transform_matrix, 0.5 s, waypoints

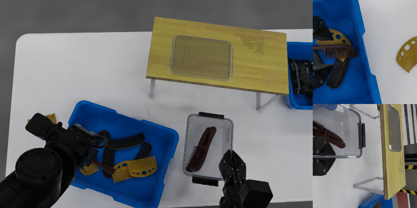R 406 -19 128, 81 -8 -57, -13 -99 -5, 4. L 424 376 50, 0 0 -100, 86 -51 0, 49. Camera 294 210 869, 33 -4 -94, 0 -100 4
right matrix: 0.566 -0.128 0.815 0.406 -0.111 -0.991 -0.079 -0.019 0.817 -0.046 -0.575 0.128; gripper: 0.004
left matrix: 0.509 0.861 0.002 0.424 0.861 -0.509 0.003 0.376 0.003 0.000 -1.000 0.050; gripper: 0.049

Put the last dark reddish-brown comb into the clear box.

right matrix: 0.564 -0.130 0.816 0.406 -0.112 -0.990 -0.080 -0.019 0.818 -0.047 -0.573 0.128; gripper: 0.000
left matrix: 0.502 0.865 0.002 0.419 0.865 -0.502 0.003 0.374 0.004 0.000 -1.000 0.022; gripper: 0.050
